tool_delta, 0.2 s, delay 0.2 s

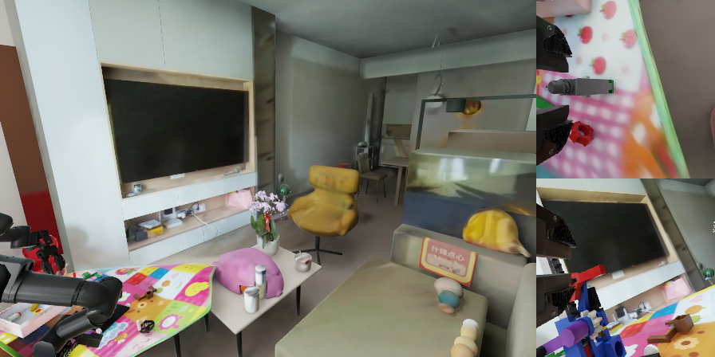R -798 829 995, 0 -8 100, -41 91 7, 17. L -1297 924 1336, 28 96 -7, 18 2 98, 38. Camera 1021, 0 24 97, 100 0 0

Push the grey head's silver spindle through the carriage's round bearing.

R500500500500500500499 L500497527501500500501
